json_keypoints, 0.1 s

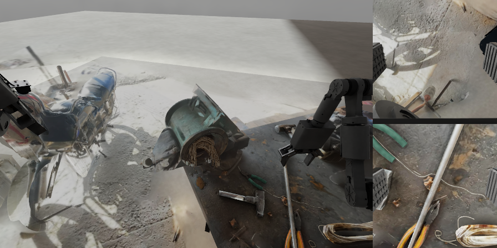R 502 -418 159, 2 -1 -100, 2 -100 1, 81. L 439 403 409, 28 -2 -96, -66 -73 -18, 81. Base. Camera 58 -1 698, 79 0 -61, 0 -100 0
{"right": {"points": [500.2, -416.6, 278.9, 501.3, -367.7, 158.3, 503.4, -468.3, 159.5]}, "left": {"points": [404.8, 405.4, 524.0, 405.2, 366.9, 399.7, 471.9, 439.9, 418.0]}, "base": [0.0, 0.0, 0.000]}

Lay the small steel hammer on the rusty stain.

{"right": {"points": [500.2, -416.7, 278.9, 501.2, -367.7, 158.4, 503.4, -468.3, 159.4]}, "left": {"points": [405.0, 405.3, 524.1, 405.2, 366.8, 399.7, 471.9, 440.0, 418.0]}, "base": [9.3, -2.6, 0.016]}
